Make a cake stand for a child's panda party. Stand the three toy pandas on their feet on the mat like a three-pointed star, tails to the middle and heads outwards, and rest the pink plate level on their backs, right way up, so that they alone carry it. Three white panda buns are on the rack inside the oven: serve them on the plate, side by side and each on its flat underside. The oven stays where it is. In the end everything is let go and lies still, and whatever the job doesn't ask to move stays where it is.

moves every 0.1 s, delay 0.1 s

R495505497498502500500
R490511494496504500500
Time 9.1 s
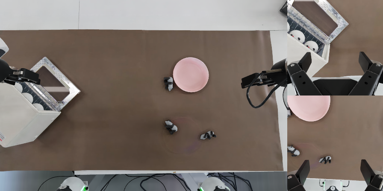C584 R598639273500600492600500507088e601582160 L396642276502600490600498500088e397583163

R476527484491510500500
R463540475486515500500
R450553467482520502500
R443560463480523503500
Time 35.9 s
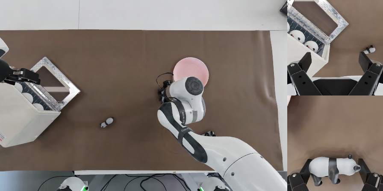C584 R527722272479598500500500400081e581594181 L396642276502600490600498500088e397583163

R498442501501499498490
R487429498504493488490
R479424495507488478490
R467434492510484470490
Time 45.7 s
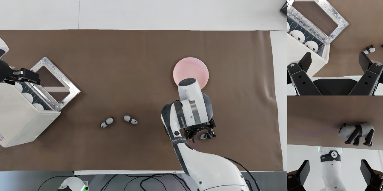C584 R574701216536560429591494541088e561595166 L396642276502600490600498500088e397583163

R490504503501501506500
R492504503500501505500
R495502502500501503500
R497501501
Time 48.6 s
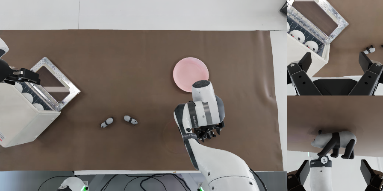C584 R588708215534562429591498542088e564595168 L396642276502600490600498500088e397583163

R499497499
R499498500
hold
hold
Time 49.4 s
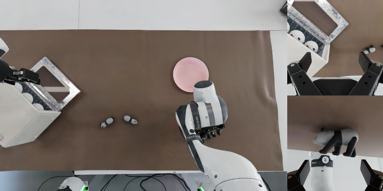C584 R587707214532563429591500541088e567593167 L396642276502600490600498500088e397583163

R501509501
R502513501
R502517501
R501520501
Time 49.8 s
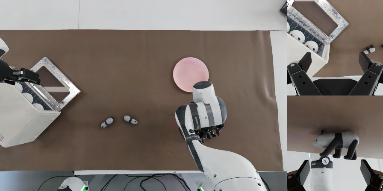C584 R587709214532563429591500541088e567593168 L396642276502600490600498500088e397583163

R501522502
R501523502
R500522503
R500521503
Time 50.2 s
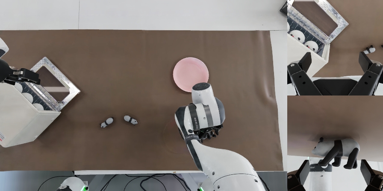C584 R588713214533563430591499542088e566594169 L396642276502600490600498500088e397583163

R499519503
R499517503
R499514503
R499513503
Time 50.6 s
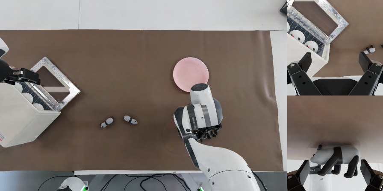C584 R588716214534563430591498542088e564595170 L396642276502600490600498500088e397583163

R498511503
R498511503
R498510503
R498510503
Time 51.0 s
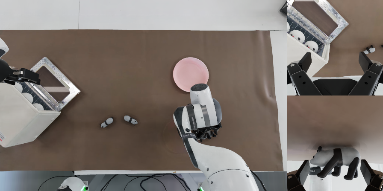C584 R587716214533563430591499541088e563596170 L396642276502600490600498500088e397583163

R501509504
R503507504
R504504505
R504501504
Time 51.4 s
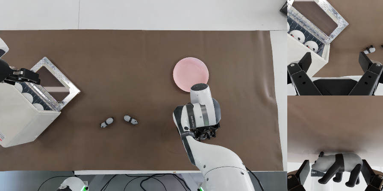C584 R587719214532563429591500541088e561598171 L396642276502600490600498500088e397583163

R502499502
R500497500
R499496498
R498495497
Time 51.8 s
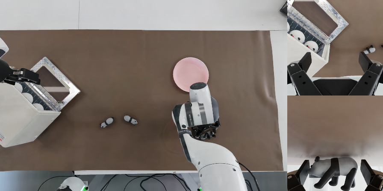C584 R588719216533562429591498541088e559600172 L396642276502600490600498500088e397583163

R498496497
R498497497
R498498497
R498499497
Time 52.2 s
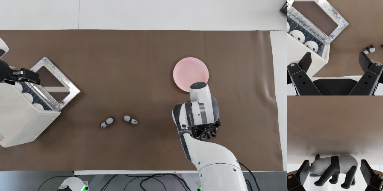C584 R588719215533562429591498541088e559600172 L396642276502600490600498500088e397583163

R498499498
R499499498
R499499498
R500499498
R500499498
R500499498
R499499498
R499500498
R500500498
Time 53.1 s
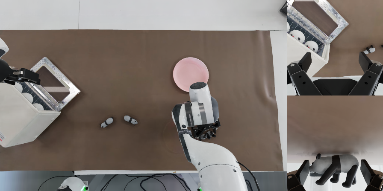C584 R587718215533562429591499541088e559600172 L396642276502600490600498500088e397583163

R500500498501500500460
R501501498501500500460
R501501499501500500460
R501502500501500499460
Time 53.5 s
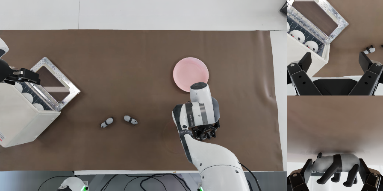C584 R587718214532562429591500541080e560599171 L396642276502600490600498500088e397583163

R502502501501500499460
R501502502501500499460
R501502502
R501501502
